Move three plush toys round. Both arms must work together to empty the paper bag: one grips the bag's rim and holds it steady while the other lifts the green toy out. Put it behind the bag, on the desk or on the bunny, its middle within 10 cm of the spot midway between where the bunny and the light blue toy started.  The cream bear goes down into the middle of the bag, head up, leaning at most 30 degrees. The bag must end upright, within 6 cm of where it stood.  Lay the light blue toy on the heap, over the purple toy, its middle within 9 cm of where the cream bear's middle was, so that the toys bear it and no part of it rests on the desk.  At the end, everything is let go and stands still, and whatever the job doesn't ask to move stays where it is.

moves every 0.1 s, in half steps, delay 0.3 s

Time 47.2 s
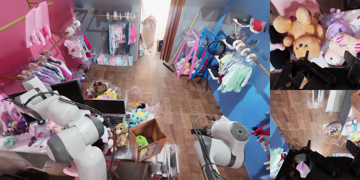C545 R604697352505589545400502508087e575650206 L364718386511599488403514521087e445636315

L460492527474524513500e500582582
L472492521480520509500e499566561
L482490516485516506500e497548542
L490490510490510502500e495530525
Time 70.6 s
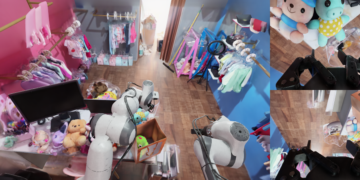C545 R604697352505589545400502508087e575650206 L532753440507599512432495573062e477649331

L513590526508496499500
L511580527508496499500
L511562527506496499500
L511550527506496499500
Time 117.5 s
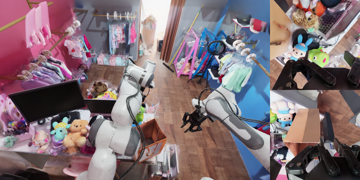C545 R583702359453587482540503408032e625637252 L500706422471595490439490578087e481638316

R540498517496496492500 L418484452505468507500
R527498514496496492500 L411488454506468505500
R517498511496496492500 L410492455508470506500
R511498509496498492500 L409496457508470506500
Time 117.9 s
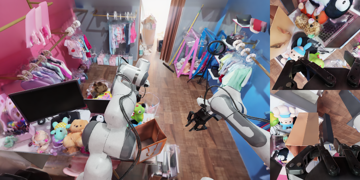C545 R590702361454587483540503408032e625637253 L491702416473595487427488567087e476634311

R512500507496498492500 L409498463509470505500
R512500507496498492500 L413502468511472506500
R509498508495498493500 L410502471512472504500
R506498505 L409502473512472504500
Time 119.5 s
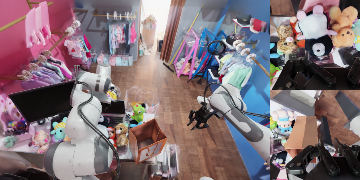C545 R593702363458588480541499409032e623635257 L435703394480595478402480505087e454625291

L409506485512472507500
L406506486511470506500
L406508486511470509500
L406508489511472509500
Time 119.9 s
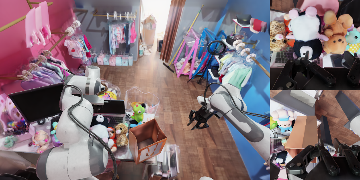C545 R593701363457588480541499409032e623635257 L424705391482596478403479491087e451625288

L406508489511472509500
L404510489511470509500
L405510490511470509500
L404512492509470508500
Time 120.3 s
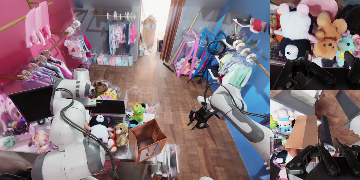C545 R593701363457588480541500409032e624635257 L410707387485596477406479474087e449625287

L403514493508470509500
L404516497508470509500
L403520502508470509500
L402522503507468508500
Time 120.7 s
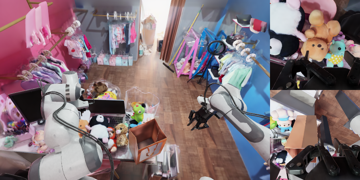C545 R592702362457588480541499409032e624635257 L397709382487597478411479459087e447625286

L404520504507470508500
L400518506507468508500
L397514509508468509500
L396512511507470511500
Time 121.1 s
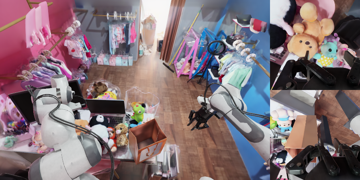C545 R592702362457588480541499409032e624635257 L382714378490597479420479443087e447626289

L394512510505470509500
L392514510504468511500
L392512510504470511500
L389514510503470513500
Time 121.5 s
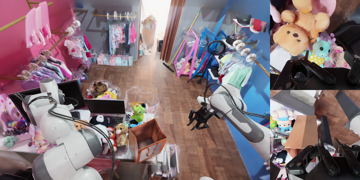C545 R592702362457588480541499409032e624635257 L371718376493598481429481432087e446627294

L386514511503470513500
L389514510501472511500
L389522510501474511500
L390530509501478511500
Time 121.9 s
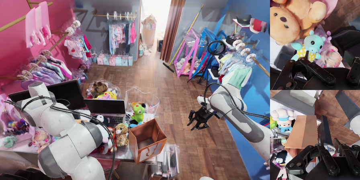C545 R592702362457588480541499409032e624635257 L357722373496598483444483419087e445630304

L393534508501480511500
L403544509500486510500
L414546510498492509500
L427544513498498509500
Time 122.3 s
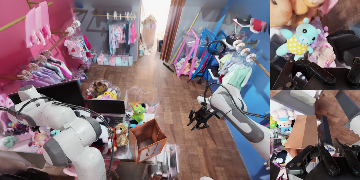C545 R592701362457588480541499409032e624635257 L344728370497599484459484410087e442635313

L439540518499500507500
L450528521499502507500
L457522522501504506500
L462516521501506506500
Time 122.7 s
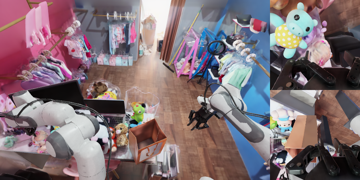C545 R592702362457588480541499409032e624635257 L337735368497599484465484408087e439639319

L467514522501508506500
L470512522501508506500
L470512522501508506500
L470512522501508506500
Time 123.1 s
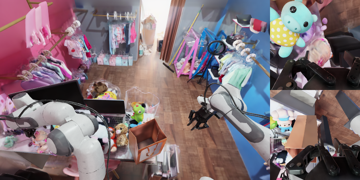C545 R592702363457588480541499409032e624635257 L333739368497599483467483407087e437642322

L470514522501508506500
L472510521501508506500
L475504521501508506500
L477498522501508506500
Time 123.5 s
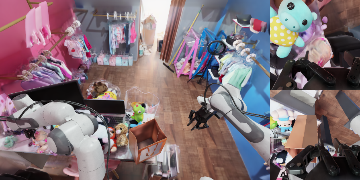C545 R592702363457588480541499409032e624635257 L332742367497599483467483407087e436643324

L478496524502508504500
L478494524502508504500
L480496522502508504500
L481496518502506504500
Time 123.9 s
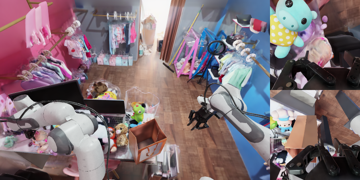C545 R592702363457588480541499409032e624635257 L332743367496598483467483407087e436644325

L487500513
L492500507
hold
hold
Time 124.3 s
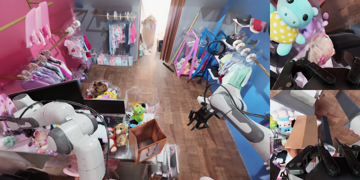C545 R592702363457588480541499409032e624635257 L329743370494599484465483408087e435645325

hold
hold
hold
hold
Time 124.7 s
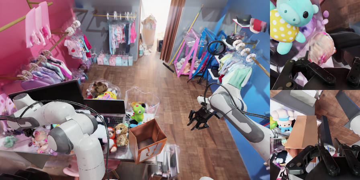C545 R592702363457588480541499409032e624635257 L328743370494599484464483408087e435646326

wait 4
L510528498502498504500
L518558497502496510500
L521562496502496510500
L520572491501496506500
L513568490
L504562488
L500556487
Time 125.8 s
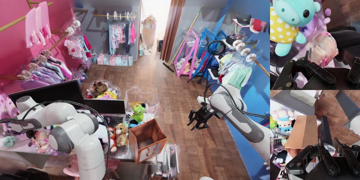C545 R592702363457588480541499409032e624635257 L330750371491599486465483408087e436646327

L499540489
L498534490
L496528492
L498528493
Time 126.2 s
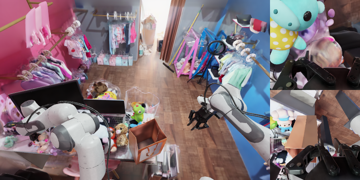C545 R592702363457588480541499409032e624635257 L330757369490598485466483407087e436648329

L499524492
L499524492
L499526492
L501528493
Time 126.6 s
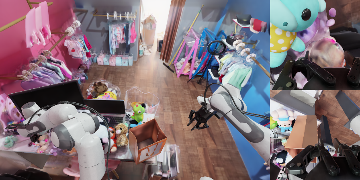C545 R592702363457588480541499409032e624635257 L330760369490598485467483407087e435649330

L501526493
L499520494
L499514494
L501512496
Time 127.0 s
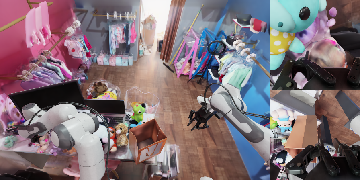C545 R592702363457588480541499409032e624635257 L329763369490598485467483407087e435650330

L502512494
L502512494
L502510494
L501508496
L501506496
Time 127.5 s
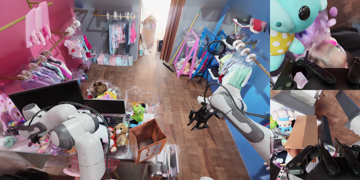C545 R592702363457588480541499409032e624635257 L329764368490598486467483407087e435650331

hold
hold
hold
hold
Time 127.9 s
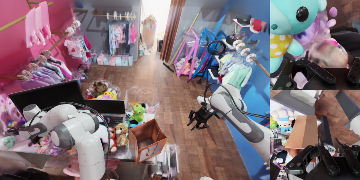C545 R592702363457588480541499409032e624635257 L329765368490598485467483407087e435651331

hold
L499498502500500500460
L499498502500500500460
L499498502500500500460
L500500500500500500460
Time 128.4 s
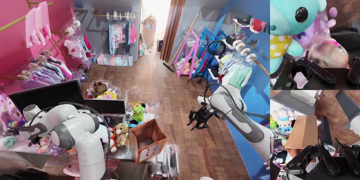C545 R592702363457588480541499409032e624635257 L329765368490598485467483407085e435651331

L500500500500500500460
L500500500500500500460
hold
hold
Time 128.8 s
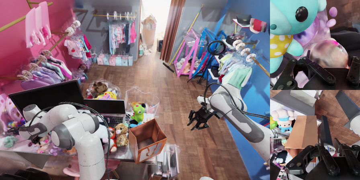C545 R592702363457588480541499409032e624635257 L329765368490598485467483407081e435650331

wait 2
L500474500
L500450500
L500410500
L503372500
L511338499
L517318498498502496490
L519360495
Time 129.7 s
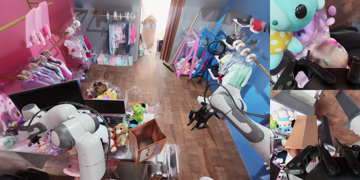C545 R592702363457588480541499409032e624635257 L328761368489598486467483407081e435649330

L531362494498504496490
L543362491495508496490
L558346493492514494490
L569332494493518492490
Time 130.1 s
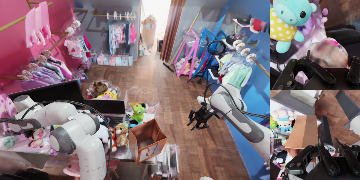C545 R592702363457588480541499409032e624635257 L328740369489599487464484408081e439643324

L555370493495512493490
L557370487496514492490
L562370484495518491490
L581362483493522492490
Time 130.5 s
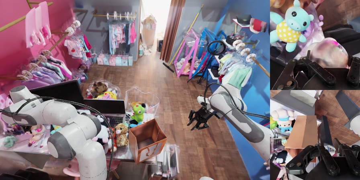C545 R592702363457588480541499409032e624635257 L335722370490598486457483411081e442637317

L597354486493524492490
L605372485496522492490
L603394481496520492490
L600420478496516492490
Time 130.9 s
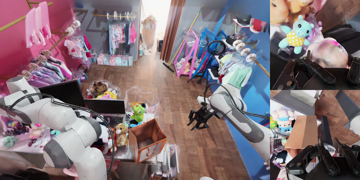C545 R592702363457588480541499409032e624635257 L344705370493599485447483417081e444632308

L600438475496512492490
L600452478497510495490
L603466478497510495490
L606474478498510493490
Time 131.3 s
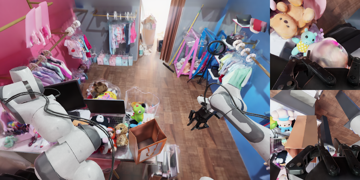C545 R592702363457588480541499409032e624635257 L359690370495598484435484425081e445627294

L604480476498510493490
L603482475498510496490
L602482472498510496490
L599484472498510496490
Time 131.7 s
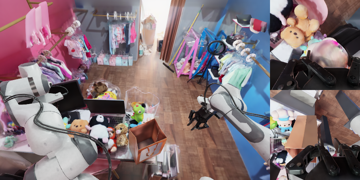C545 R592702363457588480541500409032e624635257 L374686370497598483429485431081e443626284

L598484471497510497490
L595486472497508497490
L592486472496508499490
L592488472494508498490
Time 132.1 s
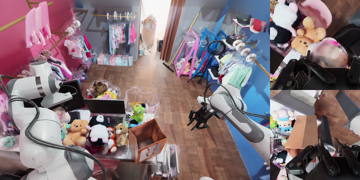C545 R592702363457588480541500409032e624635257 L388684370498598483424487437081e442625276

L592488472494510498490
L589488472496508499490
L591488473497508497490
L592488472495508496490
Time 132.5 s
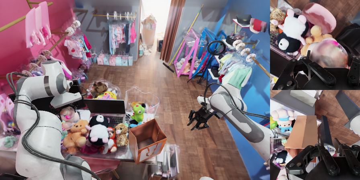C545 R592702363457588480541500409032e624635257 L403682369499598482419489443081e441626270

L592490472495508496490
L595490472497508495490
L595492472497508495490
L594492473495508493490
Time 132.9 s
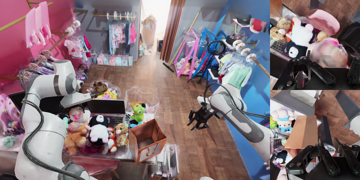C545 R592702363457588480541499409032e624635257 L418680368499598481414489451081e441626266

L592492472494508495490
L592492472494508495490
L591490473495506496490
L592490472495506496490
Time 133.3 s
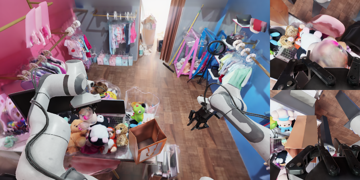C545 R592702363457588480541499409032e624635257 L432680368500598480410491457081e441626264

L591490471495508496490
L588492471494508495490
L588492471494508495490
L588494471494508495490
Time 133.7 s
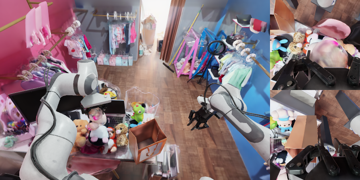C545 R592702363457588480541499409032e624635257 L446679366501598479407493464081e442626264

L585494471494506498490
L585494471494508498490
L587494472494508498490
L585494474494508498490
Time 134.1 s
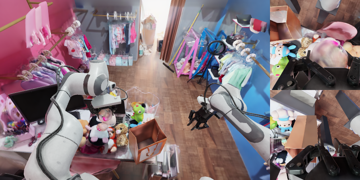C545 R592702363457588480541499409032e624635257 L463678364503597478404496473081e443626264

L586494477494506498490
L586496480494506498490
L585496481494506498490
L587496485494508498490
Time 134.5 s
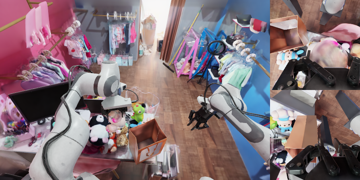C545 R592702363457588480541499409032e624635257 L478678361503597477402499481081e444626265

L588494489494508498490
L589492495497508497490
L591488499497508497490
L592488500497506497490
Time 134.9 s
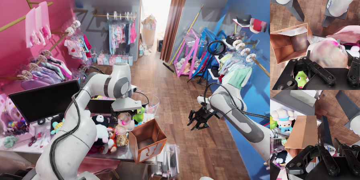C545 R592702363457588480541499409032e624635257 L490678358504597474401500487081e445625266

L592486500497506497490
L590488501498506499490
L583488503497506500490
L573488502497504500490
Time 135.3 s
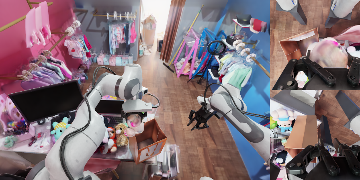C545 R592702363457588480541499409032e624635257 L506678355504596472400503496080e449625270

L560486505497502500490
L545486508
L536486509500498500490
L532488508
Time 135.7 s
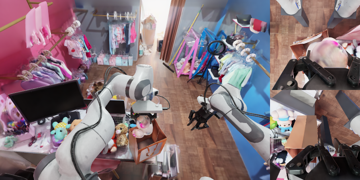C545 R592702363457588480541499409032e624635257 L517678354504596471400505502080e452624273

L528488507500498500490
L526488506
L523488506
L523488506499496502490
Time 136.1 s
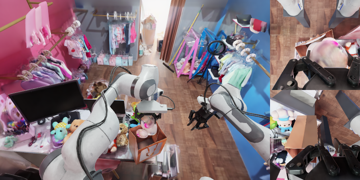C545 R592702363457588480541499409032e624635257 L522678354504596471400506504080e454624275

L523490506
L518490507
L512490507
L509490508
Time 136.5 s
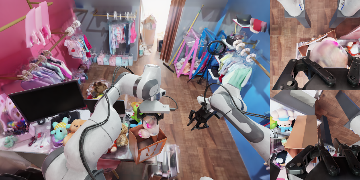C545 R592702363457588480541499409032e624635257 L525678353504596471400506506080e455624276

L507488508
L503490505
L500494503
L497496500
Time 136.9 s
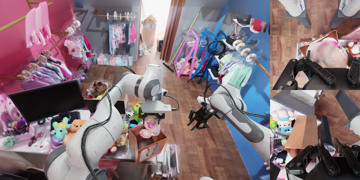C545 R592702363457588480541499409032e624635257 L527677354504596471400506505080e456624277

L496498499
L495500496
L495500496
L497500495
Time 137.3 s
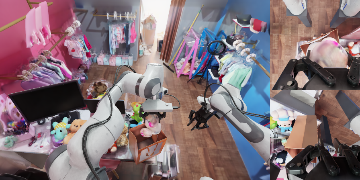C545 R592702363457588480541499409032e624635257 L527677355505596471400506503080e457624278

hold
hold
hold
hold
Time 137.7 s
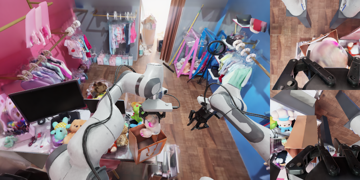C545 R592702363457588480541499409032e624635257 L527677354504595470400505503080e457624278

L501516496503494500490
L503532493504486501490
L503562493507482501490
L505588491510482500490
L502602488510484500490
L499610486508490499490
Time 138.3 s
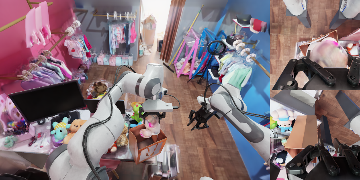C545 R592702363457588480541499409032e624635257 L527678354504595470400504500080e457624278

L493610487508494499490
L490608490507496498490
L489608491507498498490
L491606492507498498490
